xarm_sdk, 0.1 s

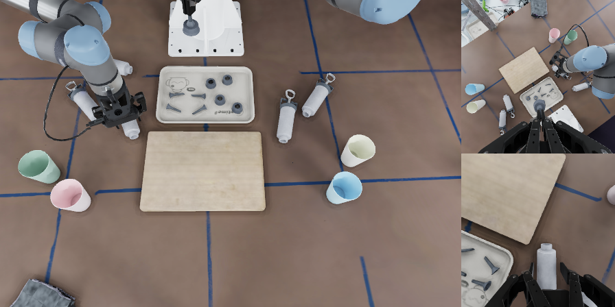R 394 -237 33, 1 0 -100, 35 -94 1, 63. L 369 -23 405, 0 0 -100, -59 -81 0, 6. Camera 861 11 809, -41 6 -91, 6 100 4
right.set_servo_cartesian([393.9, -236.8, 33.5, 179.6, -0.2, 20.4])
right.set_gripper_position(608)
left.set_servo_cartesian([368.6, -22.9, 405.5, 179.9, 0.0, -36.0])
left.set_gripper_position(55)

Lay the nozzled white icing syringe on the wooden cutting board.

right.set_servo_cartesian([394.1, -236.8, 17.6, 179.7, -0.3, 20.5])
right.set_gripper_position(603)
left.set_servo_cartesian([368.5, -22.9, 405.6, 179.9, 0.0, -36.0])
left.set_gripper_position(0)
